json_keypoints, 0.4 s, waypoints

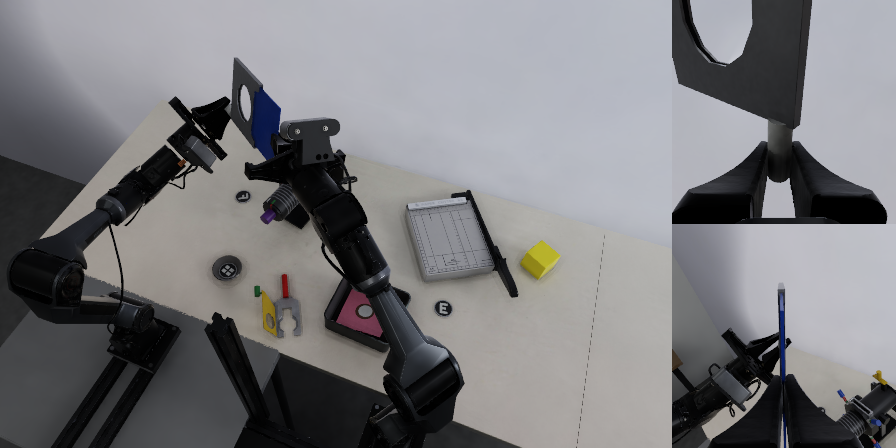R 241 22 550, 62 76 -19, 71 -65 -29, 2. L 366 203 461, 84 -44 31, 16 -35 -92, 15. Camera -275 -278 1154, 54 21 -82, 36 -93 0
{"right": {"points": [166.9, -69.3, 573.2, 233.3, 29.2, 553.2, 248.6, 15.3, 547.0]}, "left": {"points": [264.8, 255.9, 423.6, 368.5, 196.5, 444.7, 362.9, 208.6, 477.1]}}

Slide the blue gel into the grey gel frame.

{"right": {"points": [192.3, -37.5, 567.3, 259.7, 60.4, 548.0, 273.9, 47.5, 542.3]}, "left": {"points": [264.1, 255.7, 424.1, 366.4, 198.7, 452.1, 363.3, 205.7, 470.6]}}
